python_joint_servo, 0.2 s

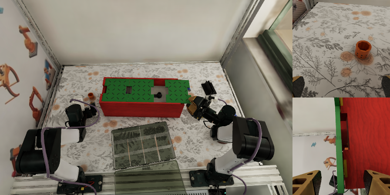R joints -13 93 18 74 -62 92, 333 -232 148, 66 75 -3, -5 1 -100, 50. L joints 1 90 23 41 -11 -2, 386 339 65, 88 19 -43, 20 -98 -1, 93. Camera -102 16 879, 54 -3 -84, -5 -100 1
right.servo_j([-0.236, 1.626, 0.309, 1.287, -1.081, 1.603])
right.gripper.move(0.050)
left.servo_j([0.012, 1.572, 0.402, 0.722, -0.185, -0.037])
left.gripper.move(0.093)

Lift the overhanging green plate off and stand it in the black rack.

right.servo_j([-0.213, 1.666, 0.335, 1.335, -1.024, 1.603])
